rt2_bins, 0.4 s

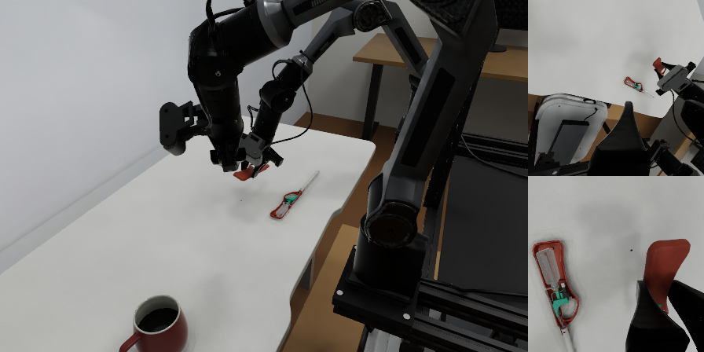R 377 -17 86, 30 8 -95, 95 -14 29, 29. L 285 240 293, 21 -47 -86, 48 -71 51, 54. Camera -15 738 611, 35 -76 -54, -91 -42 0

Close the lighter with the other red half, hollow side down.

0 98 134 116 106 161 127 201 128 128 128 128 127 128 115
